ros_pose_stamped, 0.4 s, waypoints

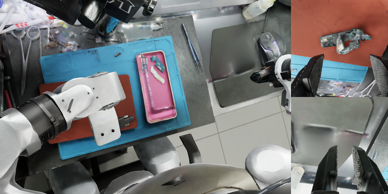R 124 -364 90, 0 0 -100, -8 100 0, 17. L 207 44 65, -2 3 -100, 1 100 3, 61. Camera 210 140 702, -6 -33 -94, -34 -88 33
right_pose: {position: {x: 0.1244, y: -0.3643, z: 0.0900}, orientation: {x: -0.041, y: 0.999, z: -0.002, w: 0.001}}
right_gripper: {position: 0.0169}
left_pose: {position: {x: 0.2072, y: 0.0439, z: 0.0646}, orientation: {x: -0.004, y: -1.000, z: -0.014, w: 0.011}}
left_gripper: {position: 0.0614}

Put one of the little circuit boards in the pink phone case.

right_pose: {position: {x: 0.1232, y: -0.3658, z: 0.0901}, orientation: {x: -0.042, y: 0.999, z: -0.005, w: -0.002}}
right_gripper: {position: 0.0158}
left_pose: {position: {x: 0.2160, y: 0.0401, z: 0.0713}, orientation: {x: 0.001, y: -1.000, z: -0.005, w: 0.002}}
left_gripper: {position: 0.0601}
